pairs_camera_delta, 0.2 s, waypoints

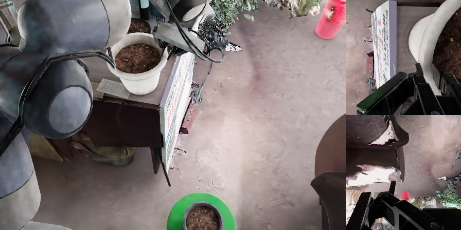R 508 192 509, 19 8 98, -92 -34 21, 88. L -23 -200 930, -33 44 84, -92 -35 -18, 21. Camera 1111, 0 -54 -84

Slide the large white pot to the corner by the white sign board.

L: position x=-1 y=+3 z=+4 rotation rx=-0.3 ry=-0.2 rz=+0.2 grip=-21
